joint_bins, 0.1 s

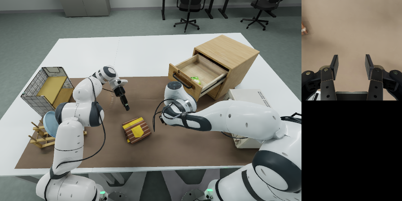R joints 22 -8 13 -136 4 127 14, 381 -103 119, 0 0 -100, 35 -94 0, 48. L joints -13 48 7 -67 -39 58 56, 508 180 109, -79 -43 -44, -40 -19 90, 40. Camera -123 12 956, 64 0 -77, -2 -100 -2

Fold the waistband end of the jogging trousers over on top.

128 128 128 128 128 128 128 141 124 113 129 110 136 143 131 121
